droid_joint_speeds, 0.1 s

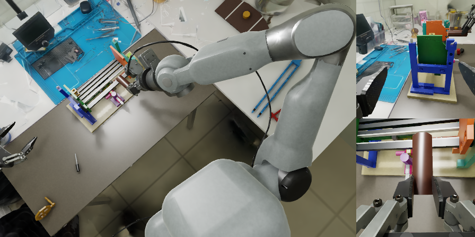R joints -101 -60 69 117 166 -11 26, 492 -25 159, 44 31 -85, 26 -94 -21, 23. L joints 120 20 -56 -73 -104 -26 72, 525 329 213, 40 -90 -17, -91 -41 1, 83. Camera 98 34 1074, 22 -14 -96, -55 -84 0

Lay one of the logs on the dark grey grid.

[-0.56, -0.58, 0.56, -0.53, 0.02, 0.14, 0.71, 1.00, 0.00, 0.00, 0.00, 0.00, 0.00, 0.00, 0.00, 0.16]
